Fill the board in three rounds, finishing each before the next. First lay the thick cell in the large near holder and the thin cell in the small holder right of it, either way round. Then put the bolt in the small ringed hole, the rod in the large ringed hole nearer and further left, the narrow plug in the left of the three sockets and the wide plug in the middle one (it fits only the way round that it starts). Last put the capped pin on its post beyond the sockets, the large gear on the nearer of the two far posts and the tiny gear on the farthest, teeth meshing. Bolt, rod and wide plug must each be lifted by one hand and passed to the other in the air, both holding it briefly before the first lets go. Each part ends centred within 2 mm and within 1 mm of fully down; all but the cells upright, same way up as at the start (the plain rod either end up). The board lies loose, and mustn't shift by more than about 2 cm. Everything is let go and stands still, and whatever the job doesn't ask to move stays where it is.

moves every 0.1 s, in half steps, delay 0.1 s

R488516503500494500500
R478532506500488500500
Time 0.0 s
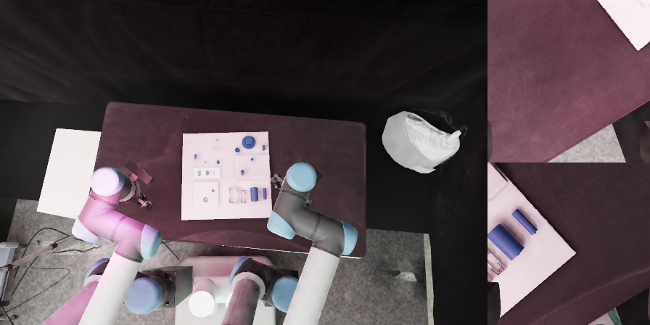C575 R542784295501600501577499436085 L414786294499600502578502437085

R449574514500470500500
R423612520498456500500
R400648524498442502500
R382670527498434502500
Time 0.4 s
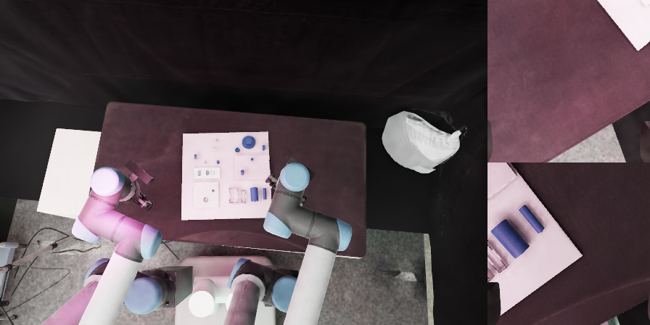C575 R537790297502600501583500444085 L414786294499600502578502437085

R372684528496428502500
R366692529496426502500
R368692526496426500500
R370688526498426500500
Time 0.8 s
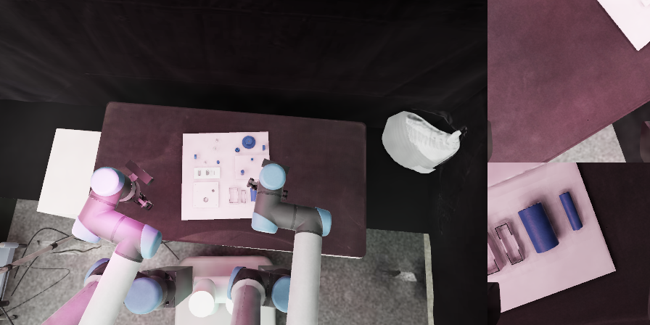C575 R523811302500600501595500470085 L414786294499600502578502437085

R389660519498438500500
R409630513498450500500
R438588507498466500500
R462556501498480500500
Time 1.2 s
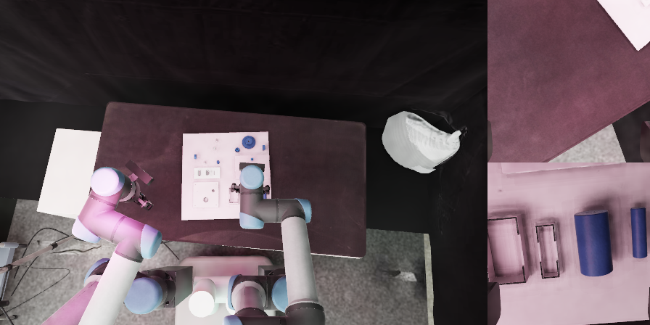C575 R509830305500600501600500496085 L414786294499600502578502437085

R480532498498488500500
R490518495498494500500
R496510494
R498508494
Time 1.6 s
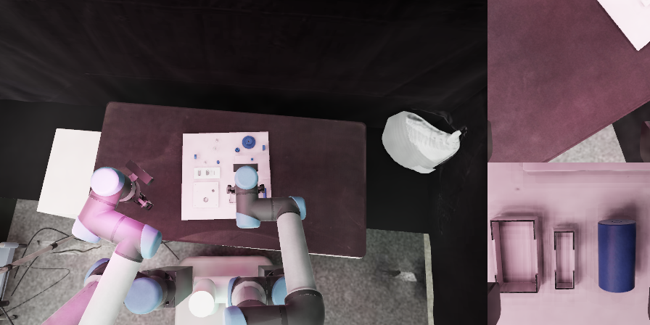C575 R506835306500600500600500502085 L414786294499600502578502437085

R498506494
R500504496
hold
hold
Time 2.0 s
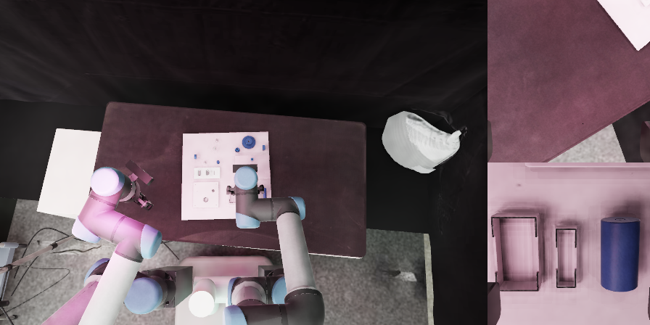C575 R506836305500600500600500503085 L414786294499600502578502437085

hold
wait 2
R510504503500500500460
R520508504500498500460
R543522509500496500460
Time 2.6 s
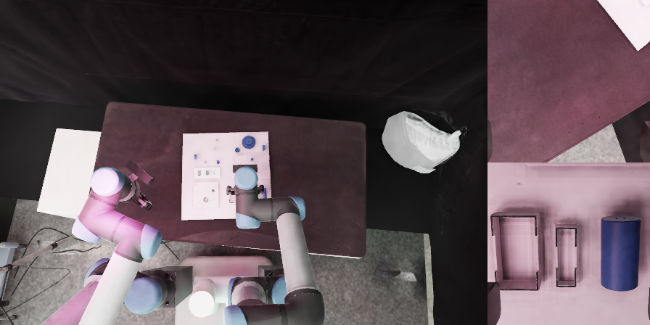C575 R506836305500600500600500503085 L414786294499600502578502437085

R563536511500494500490
R561552511500494500473
R555566510500494500488
R539572505
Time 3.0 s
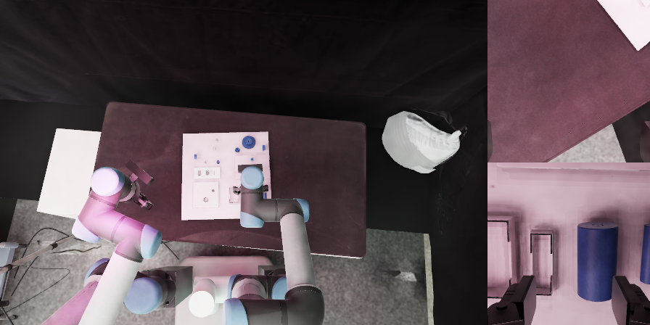C575 R512840306500600500600500506045 L414786294499600502578502437085

R524572504
R514562501
R508550501
R504534500
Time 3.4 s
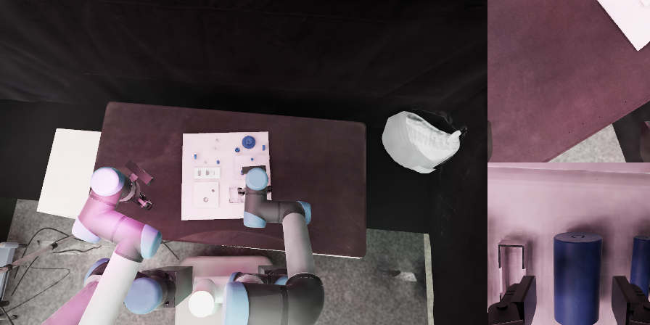C575 R515848307500600500600500507045 L414786294499600502578502437085

R504524500
R502514502
R502508502
R502504502
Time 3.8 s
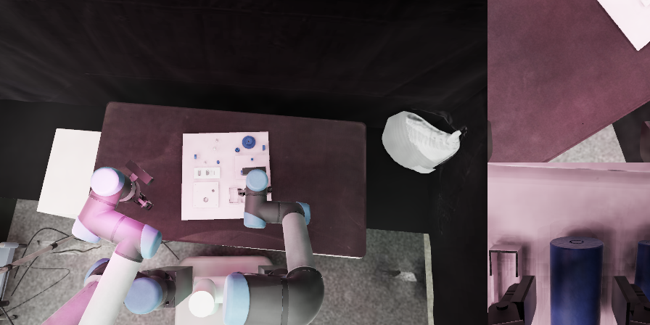C575 R515852307500600500600500507045 L414786294499600502578502437085

hold
hold
hold
hold
R500500500500500500460
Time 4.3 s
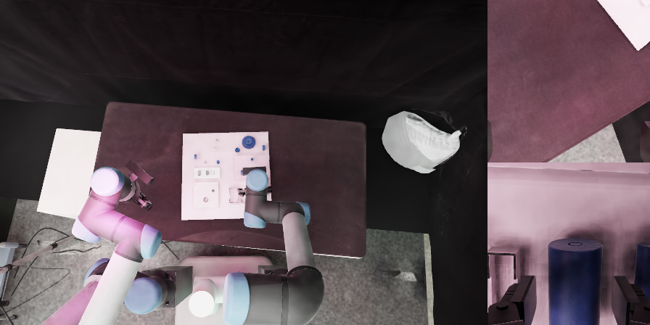C575 R515852307500600500600500507045 L414786294499600502578502437085

R500500500500500500460
R500500500500500500460
hold
R500500500500500500468
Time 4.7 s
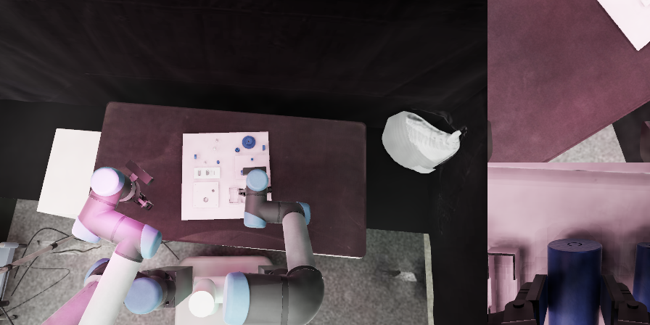C575 R515852307500600500600500507031 L414786294499600502578502437085

R500496498500500500470
R500496498500500500470
R500496498500500500470
hold
hold
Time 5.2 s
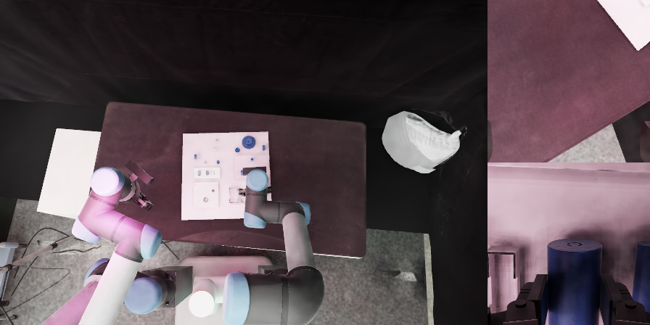C575 R515852307500600500600500507030 L414786294499600502578502437085

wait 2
R500490500
R500482500
R488464501
R476450502
R438452501502504500490
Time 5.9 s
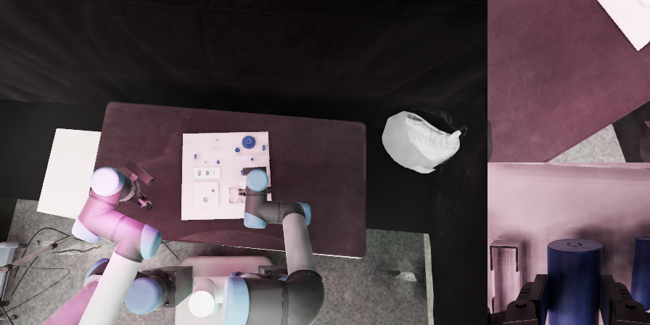C575 R515850306500600499600500507030 L414786294499600502578502437085

R402458500
R379474497500506500490
R367488496
R391498497
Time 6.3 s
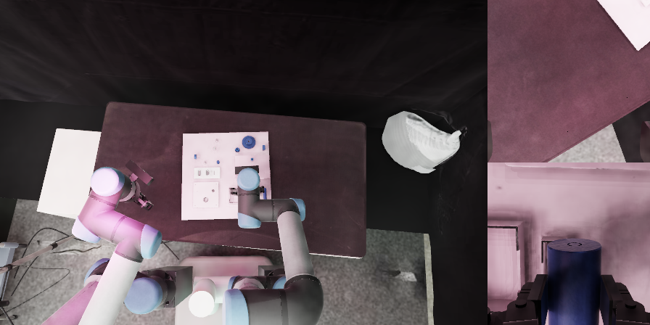C575 R506845306500600500600500505030 L414786294499600502578502437085

R417506496
R446506498
R468506501
R482504501
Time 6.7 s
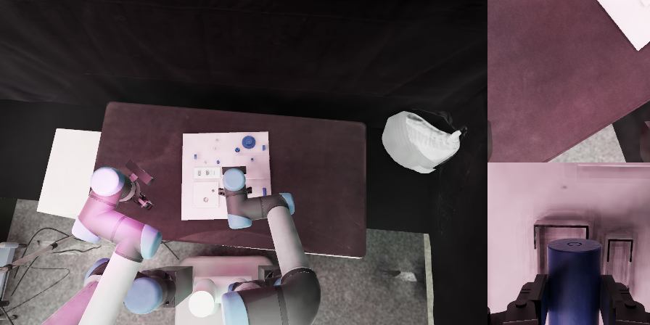C575 R495845305500600499600500504030 L414786294499600502578502437085

R490502503
R492502503
R494500502
R496500502
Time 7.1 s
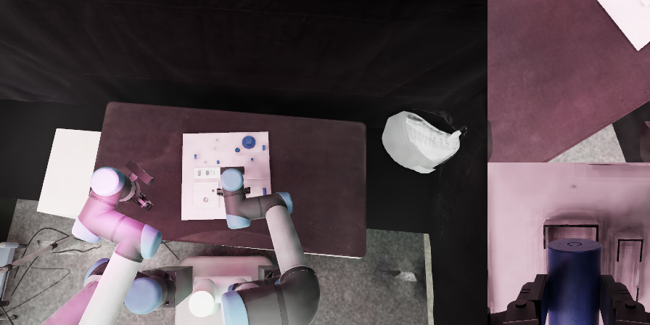C575 R494845305500600499600500504030 L414786294499600502578502437085

R496500502
hold
hold
hold
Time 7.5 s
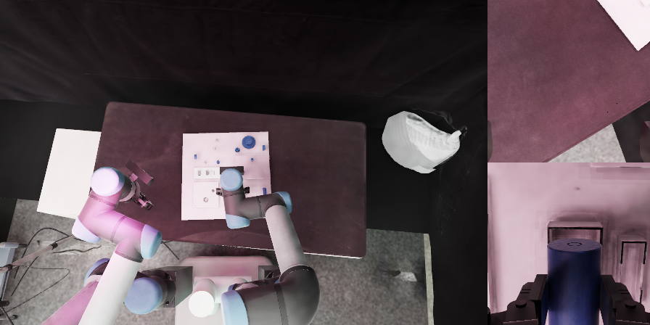C575 R493845306500600499600500504030 L414786294499600502578502437085

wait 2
R502502500500502500490
hold
R502506500
R502510500
R502514500
R502518500
R502522500
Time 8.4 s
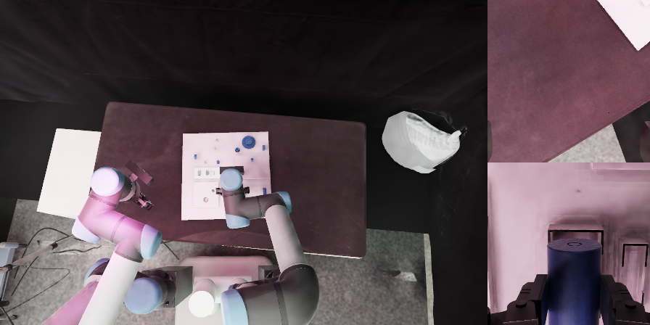C575 R493846306500600500600500504030 L414786294499600502578502437085

R502526498
R504526498
R504526498
R504520498
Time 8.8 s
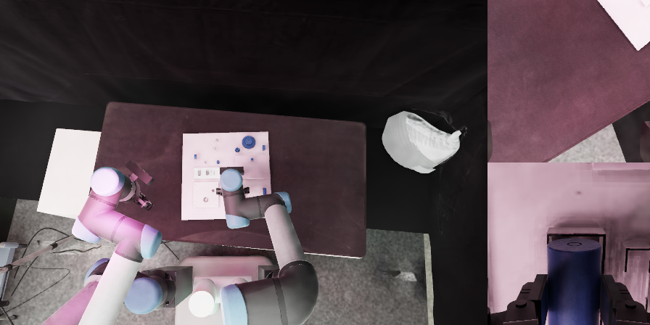C575 R493848306500600500600500504030 L414786294499600502578502437085

R502516498
R502512498
R502508498
R502506498
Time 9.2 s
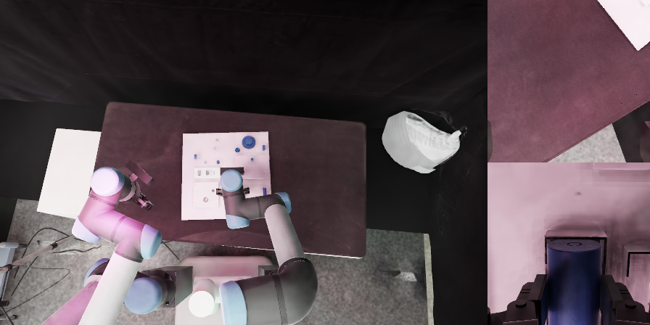C575 R493850306500600500600500503030 L414786294499600502578502437085

R502504498
R502502498
R502502498
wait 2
R502500500500502500514
R500500500500502500509
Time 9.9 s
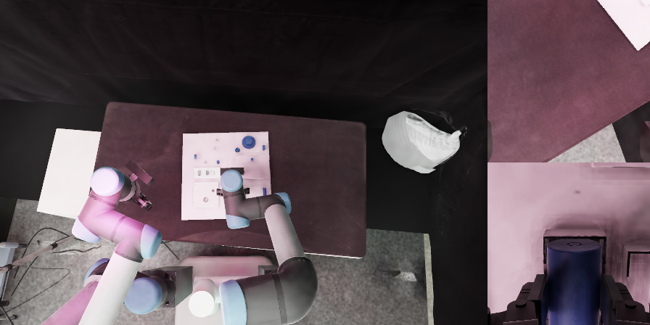C575 R493851306500600499600500503030 L414786294499600502578502437085

R500500500502500500509
R500500500502500500509
R500492500502500500507
R500484500
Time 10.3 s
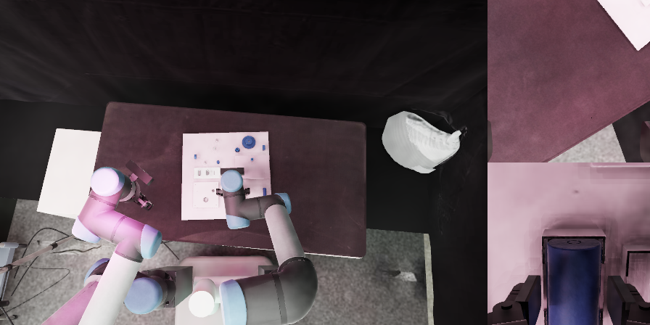C575 R494851306500600500600500503040 L414786294499600502578502437085

R502466500
R502452500
R526448504
R553448506
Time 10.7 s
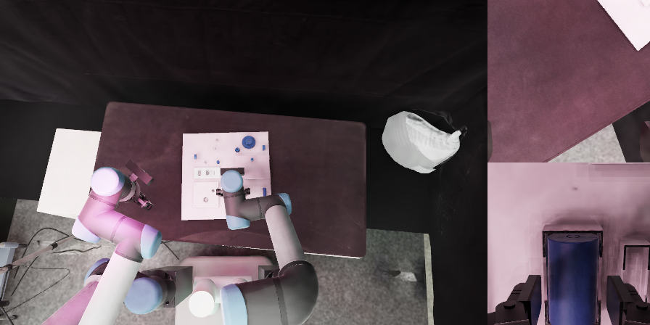C575 R494848305500600500600500503039 L414786294499600502578502437085

R597460510500498500500
R633474514
R658486514500496500489
R672496513500496500489
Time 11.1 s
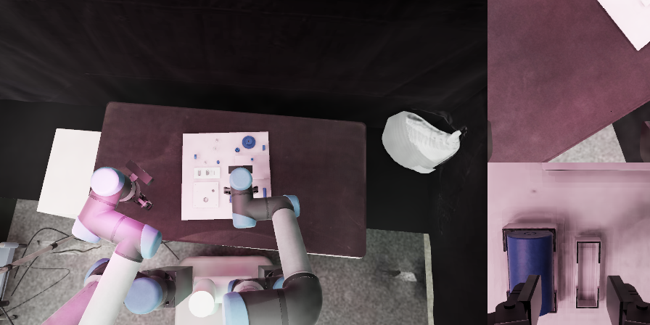C575 R504843306500600500600500503039 L414786294499600502578502437085

R651498508500496500489
R625500506
R585500503
R552500502
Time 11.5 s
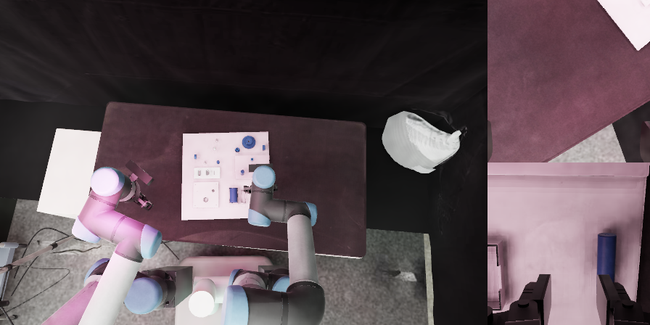C575 R522843308500600500600500504028 L414786294499600502578502437085

R528498502
R514498501
R506498502
hold
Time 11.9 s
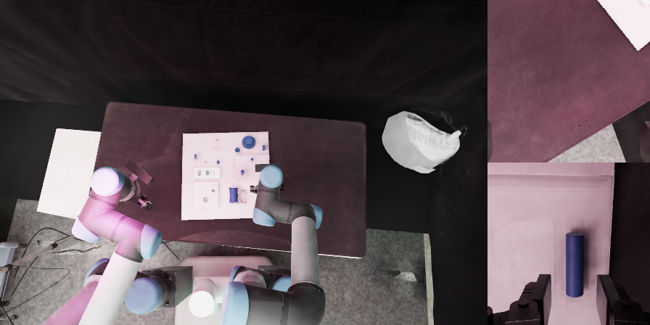C575 R527843308500600499600500505028 L414786294499600502578502437085

hold
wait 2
R500508500
R500518500
R500538500
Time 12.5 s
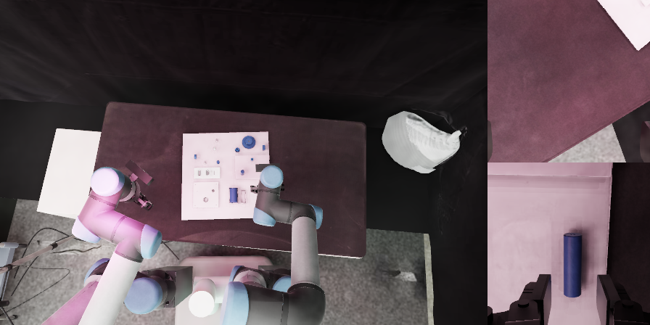C575 R527843308500600500600500505028 L414786294499600502578502437085

R498556498
R498560498
R498560498
R498546498
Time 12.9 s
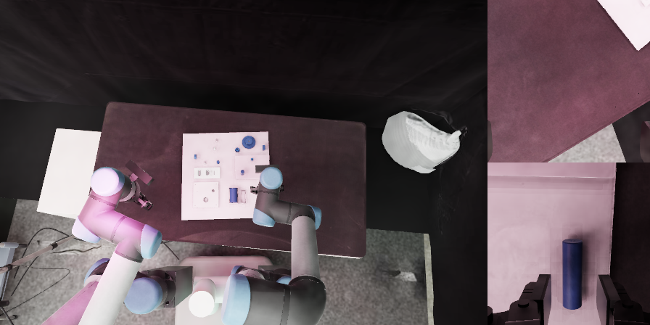C575 R527848308500600500600500505028 L414786294499600502578502437085

R498534498
R498522498
R498514498
R498508498
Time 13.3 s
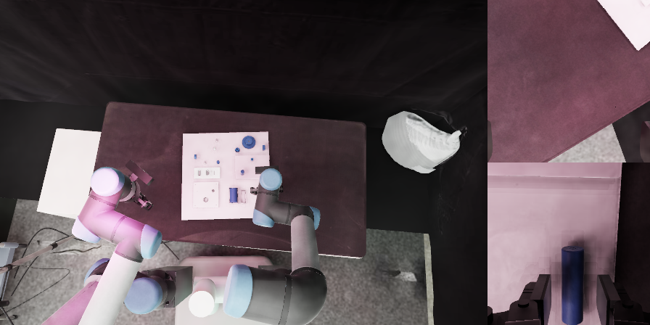C575 R527853308500600500600500505028 L414786294499600502578502437085

R498506498
R498504498
hold
hold
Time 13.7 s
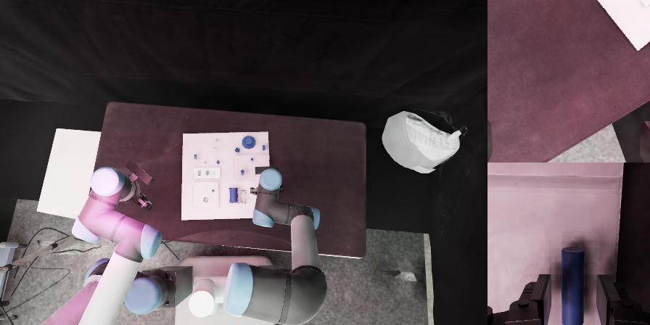C575 R527854308500600500600500505028 L414786294499600502578502437085

hold
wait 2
R500498500500500500472
R502500500500500500472
R502500500500500500472
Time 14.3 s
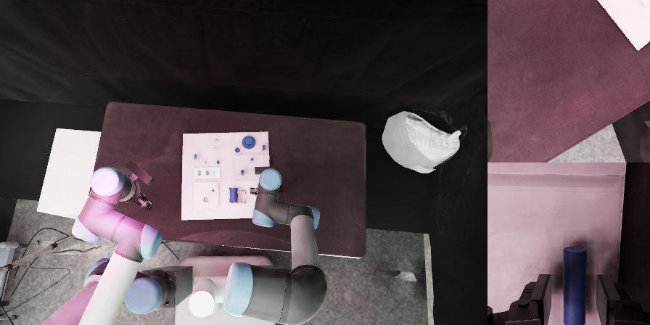C575 R527854308500600500600500505028 L414786294499600502578502437085

hold
R502498500500500500485
R500498500500500500487
R500498500500500500487
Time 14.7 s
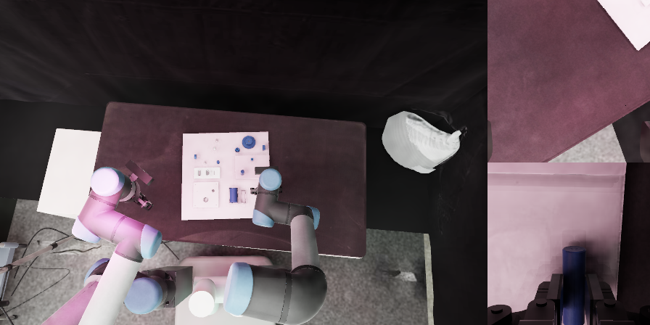C575 R527854308500600500600500505013 L414786294499600502578502437085

R500500500500500500487
R502500502
R502500502
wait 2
R500490500
R500480500
R482466497
R464454497
R421458490
R384466485500502500490
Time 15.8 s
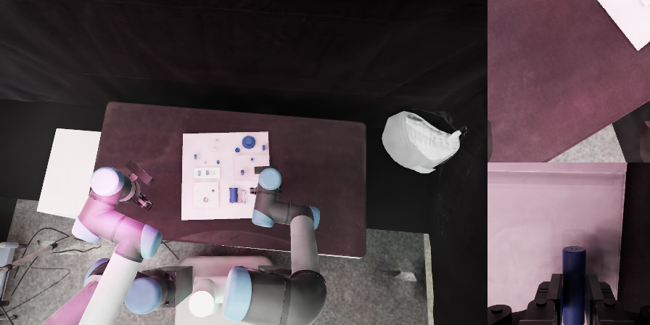C575 R525851307500600499600500505013 L414786294499600502578502437085

R370482482
R368496480
R396504484
R427510486
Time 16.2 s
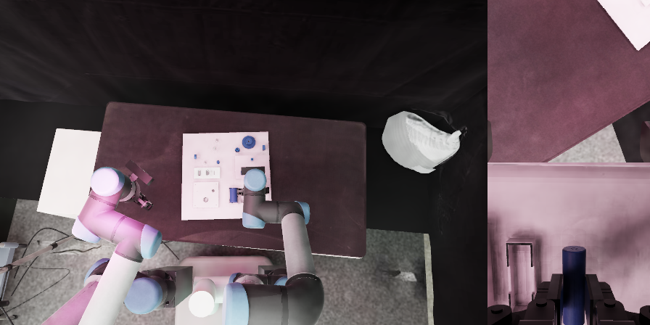C575 R512848306500600499600500504013 L414786294499600502578502437085

R455510491
R474508496
R486504497
R492502499
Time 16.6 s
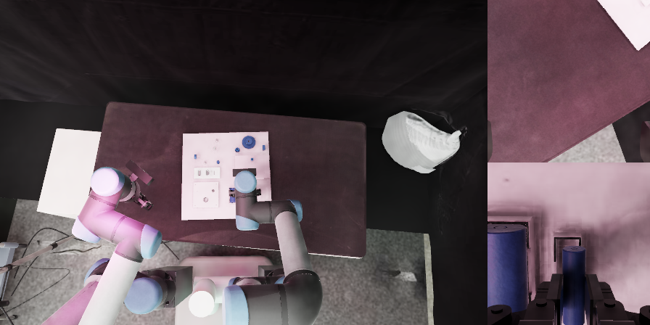C575 R505849304500600499600500504013 L414786294499600502578502437085

R494502500
R496500500
R496500500
hold
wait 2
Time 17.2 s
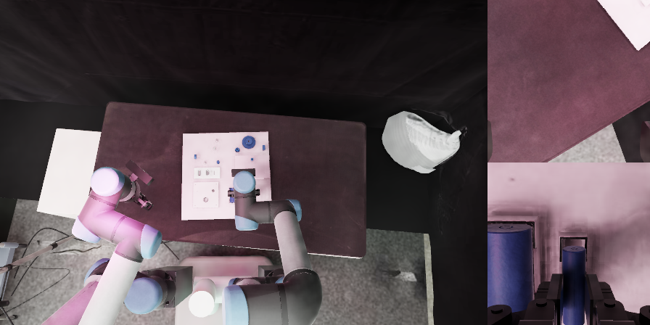C575 R504849304500600499600500504013 L414786294499600502578502437085

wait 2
R502502500
R502504500500502500490
R502506500
R502510498
R502512498
R502512498
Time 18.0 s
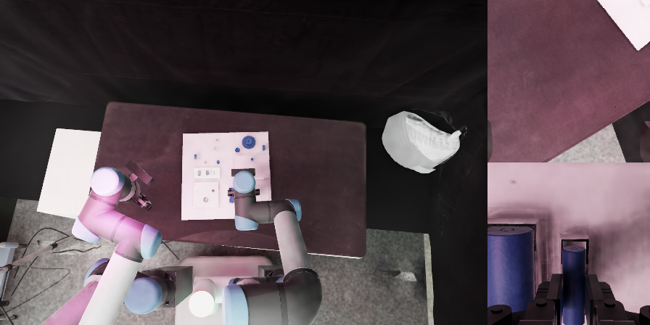C575 R504849305500600500600500504013 L414786294499600502578502437085

R502512498
R502512498
R502512498
R502512498
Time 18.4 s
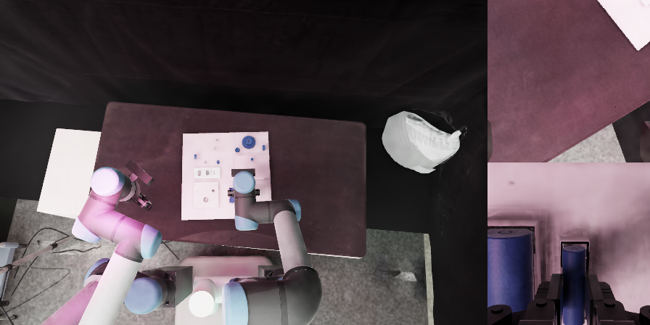C575 R504850305500600500600500503013 L414786294499600502578502437085

R502510498
R502510498
R502508498
R502506498
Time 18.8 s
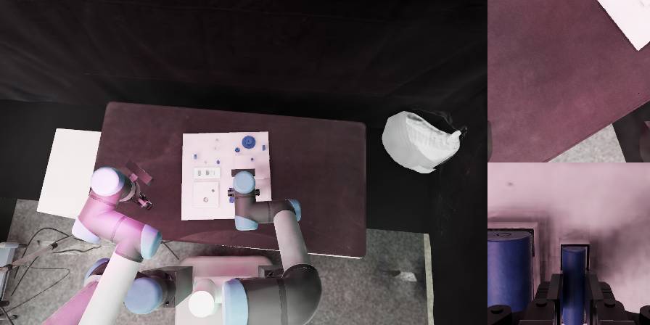C575 R504851305500600500600500503013 L414786294499600502578502437085

R502506498
R502504498
R502504498
hold
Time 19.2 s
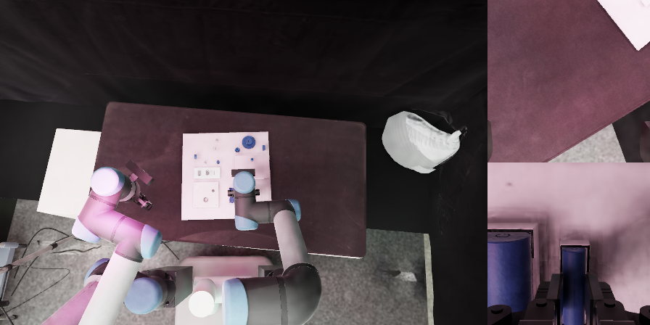C575 R504852305500600500600500503013 L414786294499600502578502437085

hold
hold
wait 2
R500498500500500500514
R500500500500500500505
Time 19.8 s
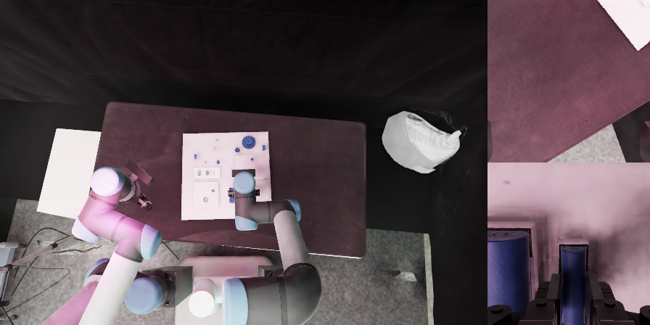C575 R504852305500600499600500503013 L414786294499600502578502437085

R500498500500500500505
R500498500500500500505
R500488500 L513510509502506496500
R500478500 L525522516505512490500
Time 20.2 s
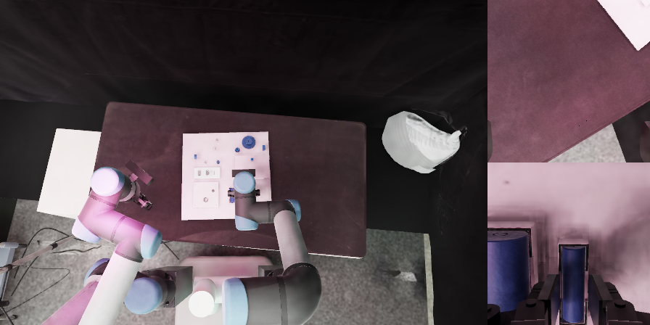C575 R504852304500600499600500503019 L414786294499600503578502437085

R500456504502498500500 L561550537510526477500
R500434506 L590576553515540465500
R508428519509484507500 L620600571520552454500
R514428531513470513500 L637616581524562446500
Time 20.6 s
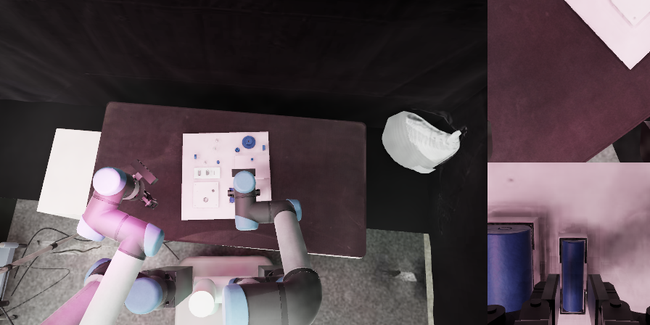C575 R504848304500600499600500503018 L420791298508600506571499430085

R524442548522450522500 L647624587527566442500
R531454564528434528500 L653628588529570440500
R536464573533424534510 L655630588529570438500
R538472579535416535510 L655632588529570438500
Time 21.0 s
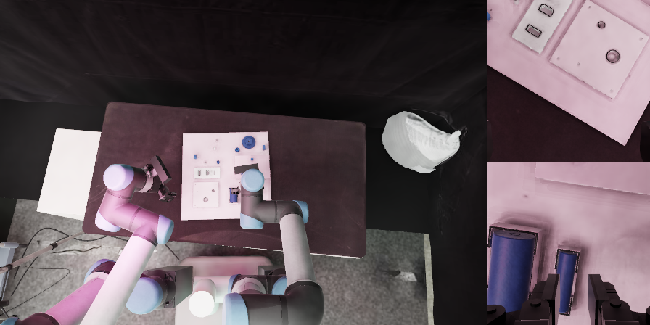C575 R507841309491599505597507521018 L438805309533594511549493413085

R540476581537414535510 L651628584529570440500
R543478583539412537510 L647626581527568440500
R541484583539412537500 L622606567524556450500
R541488585539412537500 L598588552519546458500
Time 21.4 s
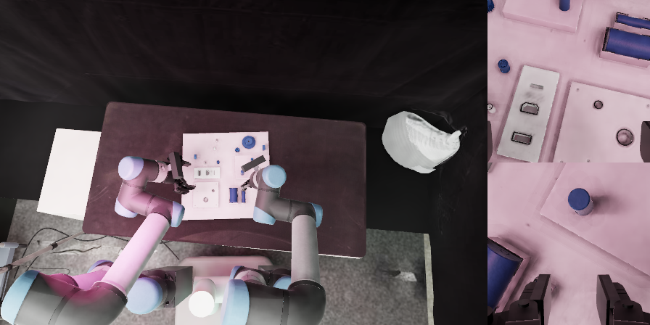C575 R511839318473595513582516555028 L457820320559581508520495402085

R537498587539412537500 L565558535512530473500
R533508590539412539500 L538536521507518483500
R529518590537412539500 L521518512503510492500
R527526590537412539500 L508510505502504496500
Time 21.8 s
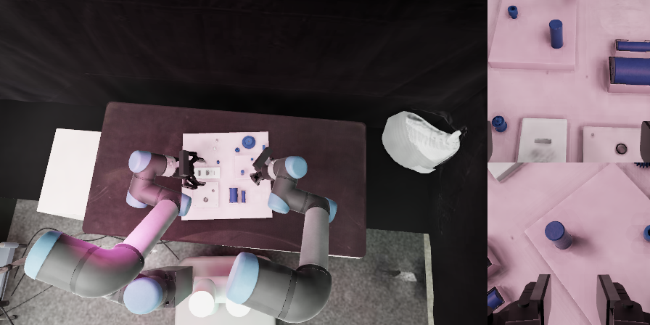C575 R515838328453587513553516583028 L466828325570572503505499400085

R527528588537414537500 L504504504
R525530586537416537500
R522526573531430532500
R517522561526442526500
